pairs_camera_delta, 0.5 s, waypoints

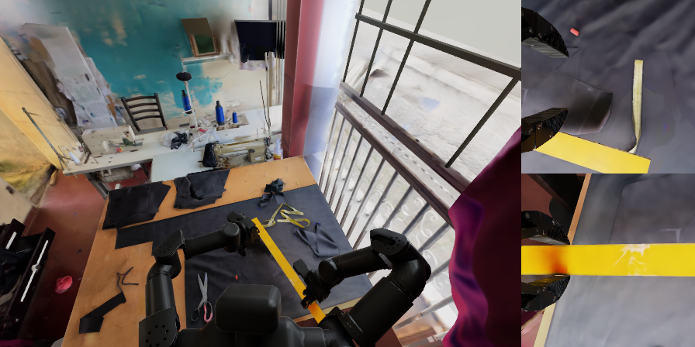R 226 583 1027, 3 69 72, 86 -39 34, 47. L -57 393 1185, 3 69 72, 71 -52 47, 76. Camera 1246, -3 -69 -72

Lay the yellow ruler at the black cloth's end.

R: position x=-8 y=-25 z=+28 rotation rx=+0.3 ry=-0.6 rz=-3.7 grip=-45 | L: position x=+0 y=+0 z=+0
